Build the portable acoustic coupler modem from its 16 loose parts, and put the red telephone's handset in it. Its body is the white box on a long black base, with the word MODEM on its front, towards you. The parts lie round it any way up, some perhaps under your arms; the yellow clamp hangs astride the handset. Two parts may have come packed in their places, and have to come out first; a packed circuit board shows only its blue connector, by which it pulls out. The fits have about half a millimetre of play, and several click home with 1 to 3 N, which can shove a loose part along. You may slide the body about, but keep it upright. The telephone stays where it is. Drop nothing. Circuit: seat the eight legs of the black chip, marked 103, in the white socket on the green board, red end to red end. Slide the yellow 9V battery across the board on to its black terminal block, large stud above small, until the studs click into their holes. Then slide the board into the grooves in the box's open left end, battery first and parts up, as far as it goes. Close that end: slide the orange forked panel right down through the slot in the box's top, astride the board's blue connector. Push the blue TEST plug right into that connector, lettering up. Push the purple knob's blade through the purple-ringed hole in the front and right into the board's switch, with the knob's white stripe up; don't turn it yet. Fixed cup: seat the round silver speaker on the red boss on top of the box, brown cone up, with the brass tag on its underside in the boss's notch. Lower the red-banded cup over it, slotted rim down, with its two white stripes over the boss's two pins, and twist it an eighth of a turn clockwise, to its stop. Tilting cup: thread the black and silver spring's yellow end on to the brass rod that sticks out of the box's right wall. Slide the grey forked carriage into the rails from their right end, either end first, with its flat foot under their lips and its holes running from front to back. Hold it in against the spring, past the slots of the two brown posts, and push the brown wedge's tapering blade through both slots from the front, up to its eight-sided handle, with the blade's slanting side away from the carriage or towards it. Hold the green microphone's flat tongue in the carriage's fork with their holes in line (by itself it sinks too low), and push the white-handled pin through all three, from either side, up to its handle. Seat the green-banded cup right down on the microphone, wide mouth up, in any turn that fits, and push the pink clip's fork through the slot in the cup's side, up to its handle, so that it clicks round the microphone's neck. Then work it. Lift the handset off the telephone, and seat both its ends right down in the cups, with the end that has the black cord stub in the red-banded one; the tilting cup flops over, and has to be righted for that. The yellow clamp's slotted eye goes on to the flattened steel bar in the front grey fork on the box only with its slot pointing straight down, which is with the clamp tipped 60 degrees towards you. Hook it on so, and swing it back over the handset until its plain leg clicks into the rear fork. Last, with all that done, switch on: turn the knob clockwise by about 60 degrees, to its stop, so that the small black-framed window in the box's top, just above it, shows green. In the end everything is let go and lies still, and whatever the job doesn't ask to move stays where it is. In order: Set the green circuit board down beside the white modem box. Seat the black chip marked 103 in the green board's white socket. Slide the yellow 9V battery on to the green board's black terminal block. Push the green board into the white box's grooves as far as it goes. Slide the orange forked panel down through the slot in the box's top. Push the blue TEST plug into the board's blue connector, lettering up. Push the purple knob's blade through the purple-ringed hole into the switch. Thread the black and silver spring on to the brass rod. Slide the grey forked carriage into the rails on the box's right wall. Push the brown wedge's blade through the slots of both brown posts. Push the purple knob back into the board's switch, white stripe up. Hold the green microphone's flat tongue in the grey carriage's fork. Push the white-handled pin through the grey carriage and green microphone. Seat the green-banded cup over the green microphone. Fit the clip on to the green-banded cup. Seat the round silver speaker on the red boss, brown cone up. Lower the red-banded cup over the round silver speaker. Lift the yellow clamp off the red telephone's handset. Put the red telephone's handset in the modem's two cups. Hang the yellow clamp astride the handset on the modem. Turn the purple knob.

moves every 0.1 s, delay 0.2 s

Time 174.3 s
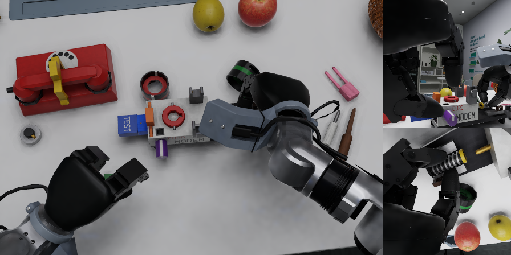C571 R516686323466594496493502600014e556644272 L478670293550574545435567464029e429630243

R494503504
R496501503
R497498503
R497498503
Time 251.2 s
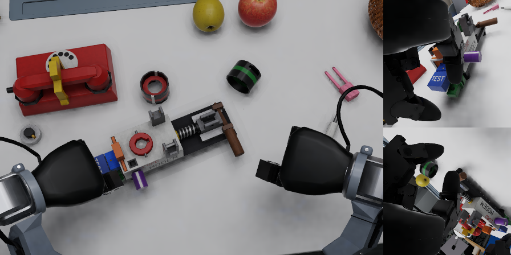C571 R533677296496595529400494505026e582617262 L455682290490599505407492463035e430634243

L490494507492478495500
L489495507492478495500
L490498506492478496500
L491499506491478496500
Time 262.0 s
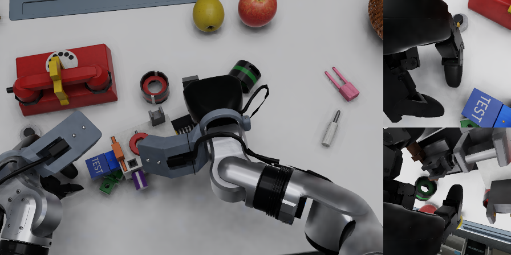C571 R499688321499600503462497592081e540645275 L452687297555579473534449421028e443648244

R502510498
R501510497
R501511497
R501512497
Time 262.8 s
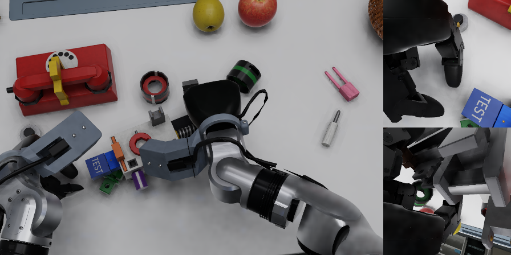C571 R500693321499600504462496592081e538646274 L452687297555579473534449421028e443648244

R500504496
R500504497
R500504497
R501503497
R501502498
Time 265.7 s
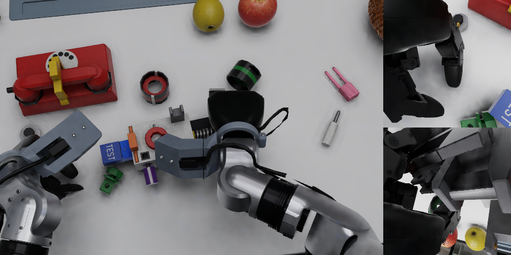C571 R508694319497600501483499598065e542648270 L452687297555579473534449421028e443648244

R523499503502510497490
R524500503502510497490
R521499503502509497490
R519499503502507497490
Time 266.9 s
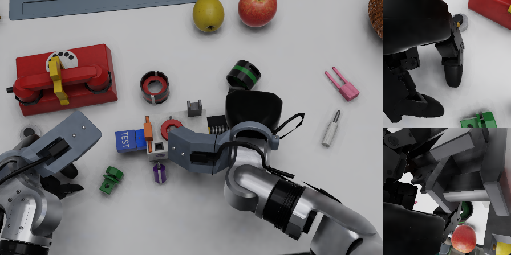C571 R515694320499600502494498600065e543649270 L452687297555579473534449421028e443648244

hold
hold
hold
R500500501500500500519 L508493500504506502509
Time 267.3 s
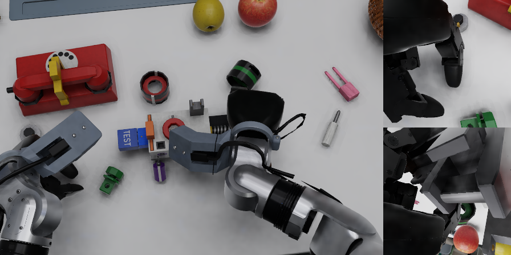C571 R515694320499600502494498600065e543649270 L452687297555579473534449421028e443648244

R500500500500500500519 L516487500507513505509
R500499500500500500514 L522483500510517507508
R490499498500496503510 L524484500511518508507
R490493498499497503508 L524487499511518508506
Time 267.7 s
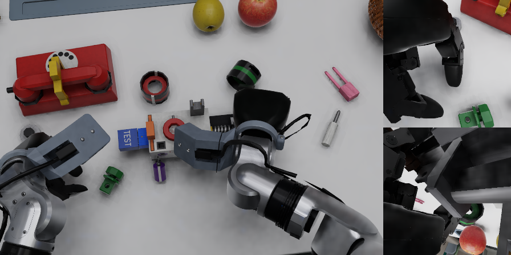C571 R518694321502600503497497600072e544648270 L456684297548583472527456414031e443648243

R491488499499497502507 L523488500512519508505
R493483499499498501506 L522490500512519508505
R495482499500499501505 L522492500511519508505
R499481495500496500500 L522494500511519508505
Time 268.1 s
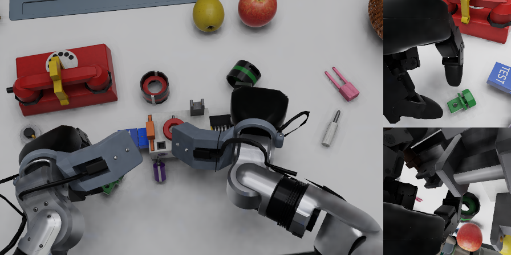C571 R516691320501600502495498600076e545647271 L463680297534590474511469406032e442648242

R503481493499493500500 L521496499511519508505
R507482490499491500500 L520497500512519507505
R506485488498491500500 L520498500512519507505
R509487487498492500500 L519500499511519507505
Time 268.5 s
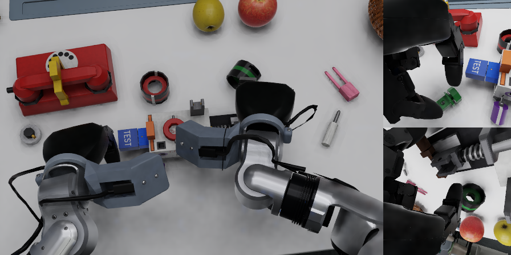C571 R519685319503600501490499599076e551644273 L470679297520596480492481402032e442647241

R510488487498492500500 L519500499511519507505
R513488486499492501500e524496486 L517501499511519507505
R515490483499492501500e524497482 L517502499512519507500
R521492481500493501500 L515502500511518507500
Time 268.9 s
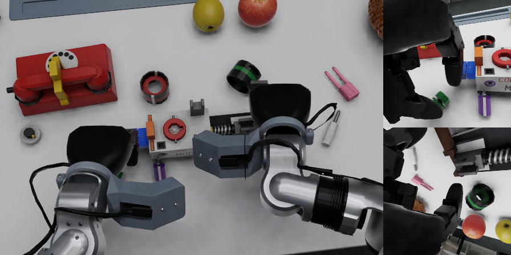C571 R526681313505600498480503598076e562641270 L476679297506599491469493405033e441647241

R525492481500493501500 L514503500511517507500
R518495485500494501500 L510503500507513505500
R516501485500495502500 L509502500507512504500
R517508484500496502500 L508502501506511504500
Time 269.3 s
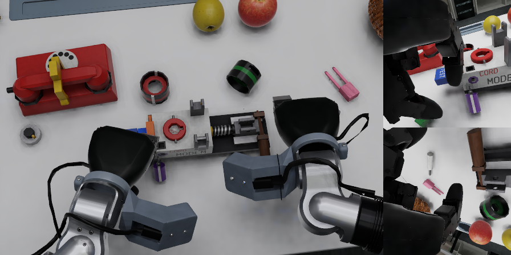C571 R535680307508600498474503597076e570639263 L479680297497600501454499411033e440646241

R521511482499497502500 L507502501506510504500
R516508487500497502500 L506501501505508503500
R507503494500498503500 L507502500507511504500
R501500498 L508503501510515505500
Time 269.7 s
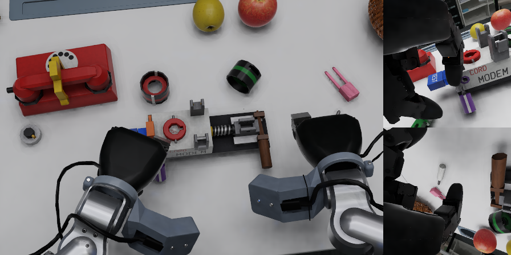C571 R542684301508600498470504595076e575637256 L481681297493599507444502417033e439645242

L509504501511518507500
L509505500511519507500
L508505500511519507500
L506505500510519507500
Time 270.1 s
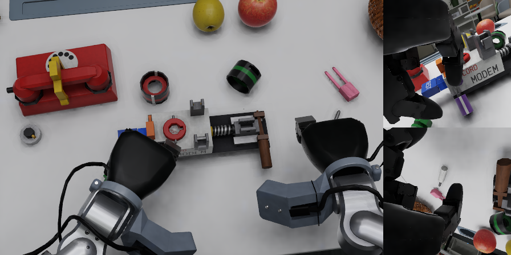C571 R542684301506600499469503595076e577636254 L483682298487597521429506430033e438644243

L506505501510519507500
L506505500510519507500
L505506500510518507500
L503506500510518507500
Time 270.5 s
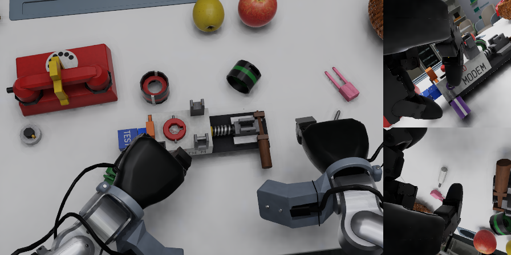C571 R542684301505600498469503595076e577636253 L484683298485592536415506448033e437642245

L503506501510518507500
L502506501511519507500
L502507502511519507500
L501508502510518507500
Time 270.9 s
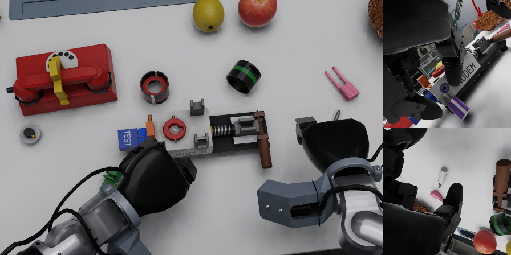C571 R542684301505600498469503595076e577636253 L484685299486585551405503469033e436640247

L501506501506512504500
L500503500502505502500
hold
hold
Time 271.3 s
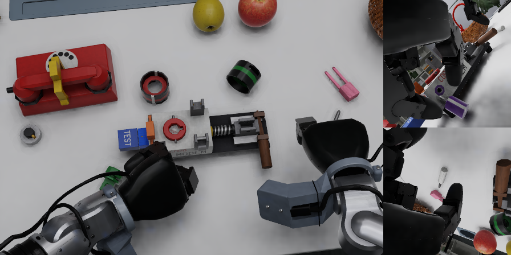C571 R542684301505600498469503595076e577636253 L484687299489579560401499484033e436640249

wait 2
L501505502501500499500
L501509504502501499500
L500511505503501499500
L499510504503500499500
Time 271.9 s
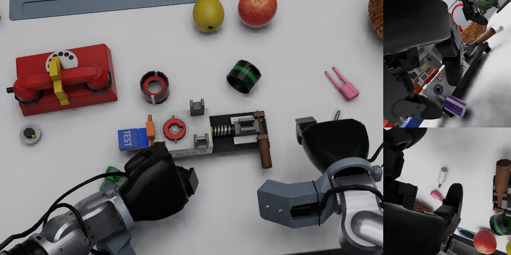C571 R542684301505600498469503595076e577636253 L484689300490578561401500485033e436641249

L500507503
L499506502
L499507501
L499508502
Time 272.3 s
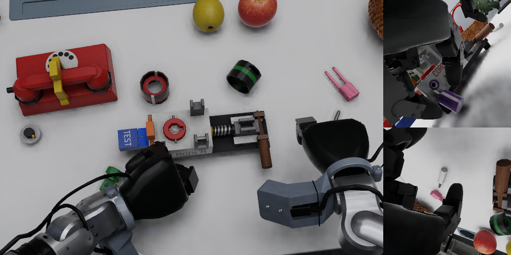C571 R542684301505600498469503595076e577636253 L484691301491577563401501485033e438642249

L500508502
L500505502
L500502501e500498505
Le499497504
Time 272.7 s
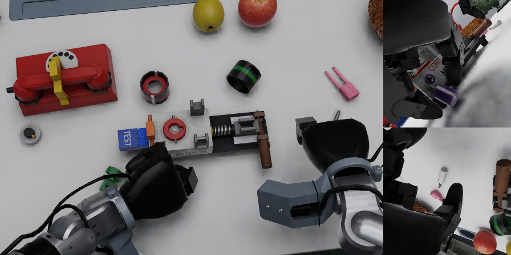C571 R542684301505600498469503595076e577636253 L484693302491577563401501485033e439643250

hold
hold
hold
L500501500500500500472
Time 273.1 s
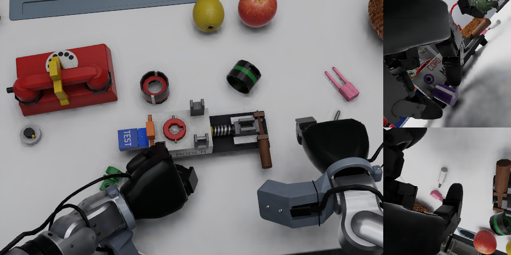C571 R542684301505600498469503595076e577636253 L484693302491577563401500485033e439642251

L500501500500500500472
L500501500500500500479
L501500500500500500491
L500500500500500500491
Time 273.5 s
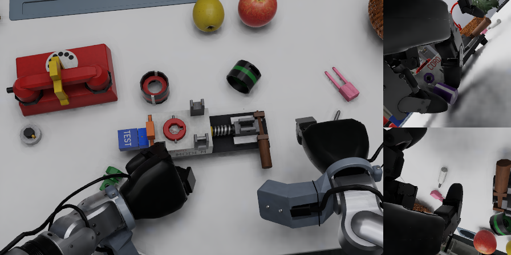C571 R542684301505600498469503595076e577636253 L484693302491577563401500485018e439642251

L500500500500500500491
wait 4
L500494498494501500490
L500489496489501499490
L499486487484502499490
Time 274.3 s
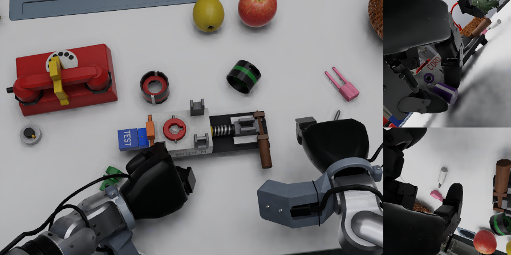C571 R542684301505600498469503595076e577636253 L484693302490578562401500485018e438641251

L499487480483501498490
L496489470482501498490
L496491464482501498490
L495493468485501498490
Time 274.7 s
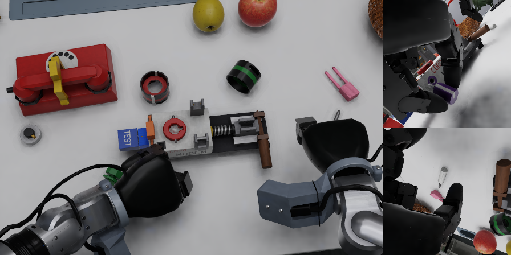C571 R542684301505600498469503595076e577636253 L482689293492590544401498487018e434636250

L494494468485501498490
L493495469485501498490
L492497472486501499490
L492498479484501498490
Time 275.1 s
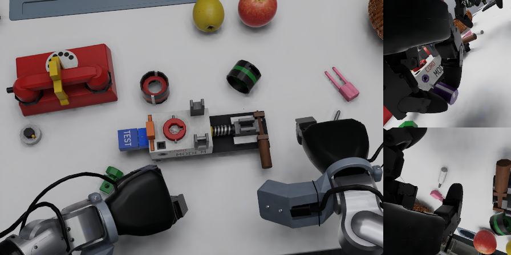C571 R542684301505600498469503595076e577636253 L480687283494595529401498488018e430632248

L490499483482501498490
L491500488486500499490
L492503494484500499490
L493506499482501499490
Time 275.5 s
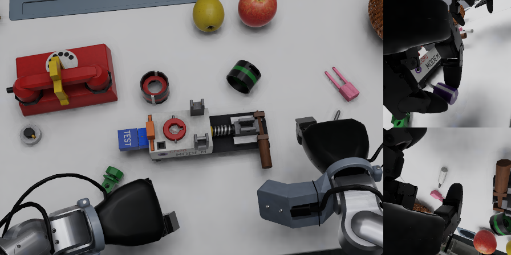C571 R542684301505600498469503595076e577636253 L478687277497599511400498490018e429629249

L493506501485501500490
L495507498488500500490
L496508498491499500490
L498508500491499500490
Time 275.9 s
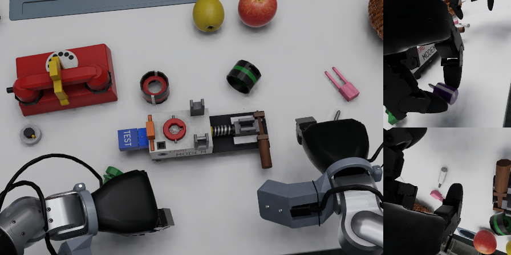C571 R542684301505600498469503595076e577636253 L476688277498600497400498492018e430629252

L497508501491500500490
L497508501491500500490
L496507500493500500490
L497504500496499500490
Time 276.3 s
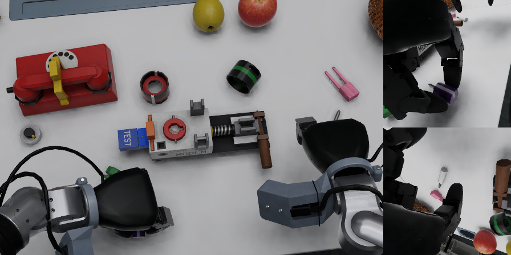C571 R542684301505600498469503595076e577636253 L476691277499599487400498493018e432631254

L498501500
hold
hold
L499502501
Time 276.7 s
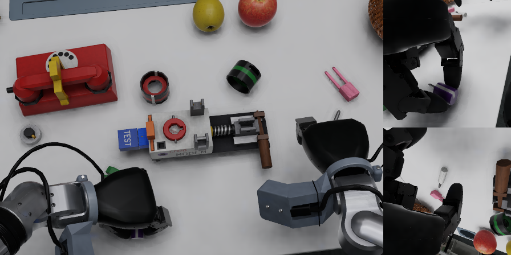C571 R542684301505600498469503595076e577636253 L476692277499599484400497493018e433632256

L500505501499500500490
L500505500
L499505500
L498505500
L499504500
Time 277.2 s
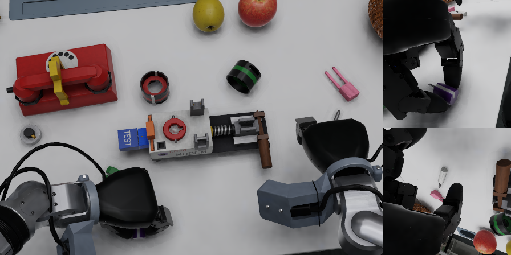C571 R542684301505600498469503595076e577636253 L476693277499599483400498493018e434633256

L499502500
hold
hold
hold
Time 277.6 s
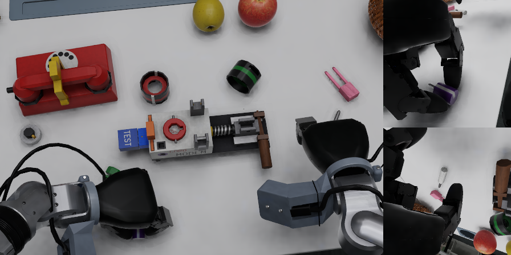C571 R542684301505600498469503595076e577636253 L476694277499599483400498493018e434633256

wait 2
R497497498500493502500 L500500500500500500524
R493493496500486505500 L500499500500500499524
R489491494499481507500 L500499500499500499519
R486490494499480509500 L500500500500500500513
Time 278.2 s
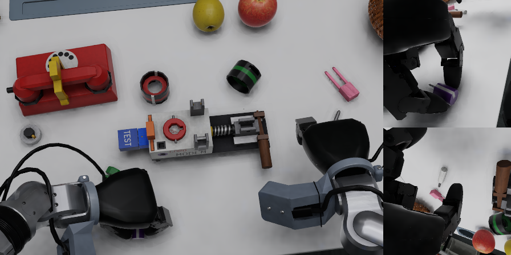C571 R543683300505600499463503593076e578634253 L476694277499599483400498493024e434633256

R486490494499480509500 L500492502500499500509
R486489493499480510500 L501484502500500500507
R486489493499480510500 L501479502507500499506
R488491493499480509500 L503478501515500499506
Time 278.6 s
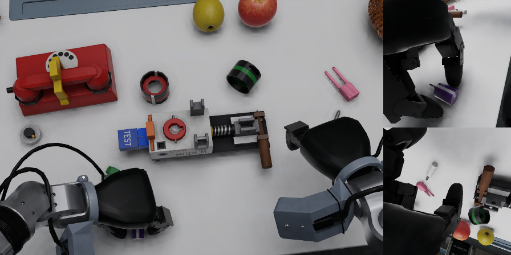C571 R538678297495600498439498579076e582627251 L475691277498599483400497493032e432631254

R489491494498480509500 L503480498521500499505
R489490494499480508500 L505482495523500499505
R490490494499481508500 L505486495524501499505
R490491494498483508500 L505489496523501499505
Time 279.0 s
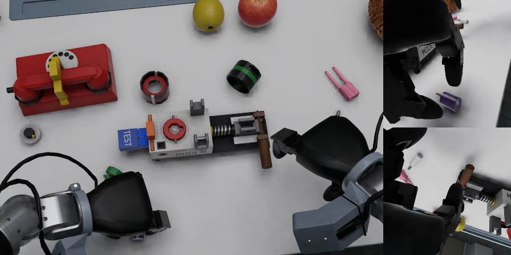C571 R535675294488599495424494564076e583623252 L475686275497600501400497492032e429627249

R494493497498488506500 L505493499517501499505
R497496499498495504500 L503498501513501499505
L502503501510501499505
L501507500509500500505
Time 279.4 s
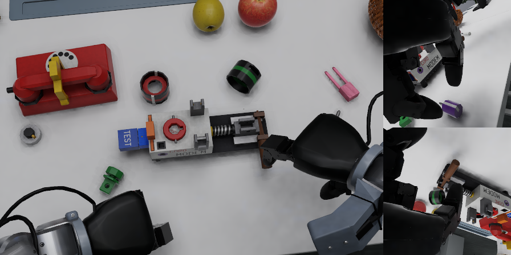C571 R532673291483598492414489550076e583622253 L476684274497598521400499492032e427625243

L501508499508500500505
R501500502 L500509498508500500505
L500508498506501500500
L501505498504501500500
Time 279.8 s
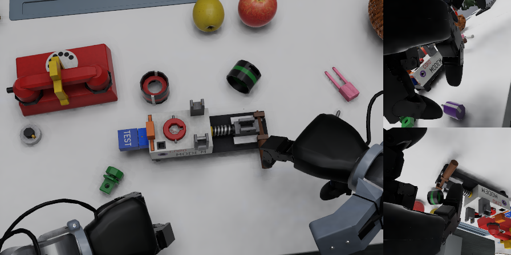C571 R532673292482598491415489551076e583622253 L476687275497595532400500491033e427626242

L501503498
L500502496
L501502496
L501502496
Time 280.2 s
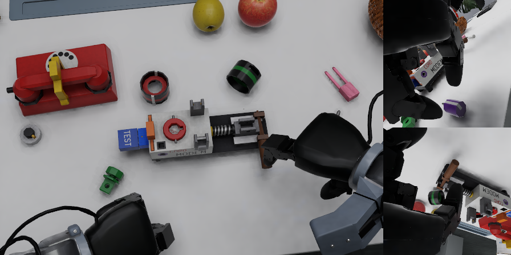C571 R533673292481598491415489552076e583622254 L476688276497593535400500491033e427627241

L500502496
L500501496
L500500497
hold
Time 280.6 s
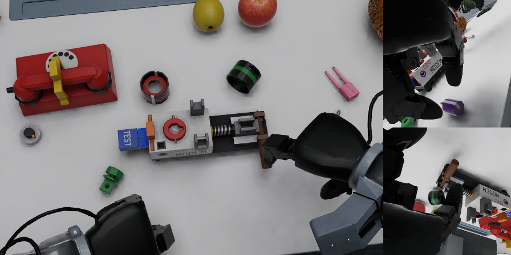C571 R533673292481598491415489552076e583622254 L476688275497594535400500492033e427627241

hold
hold
hold
L500506501
